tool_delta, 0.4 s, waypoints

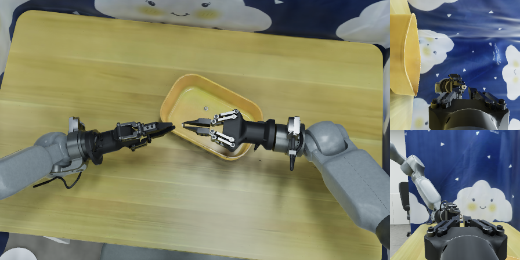R -16 1140 362, -99 0 12, 12 0 99, 10. L -57 1149 361, 96 -24 17, -25 -97 3, 22. Camera 1333, 0 96 29, 100 0 0

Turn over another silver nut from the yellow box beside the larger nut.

R500499501500501500495 L493501529500500500499
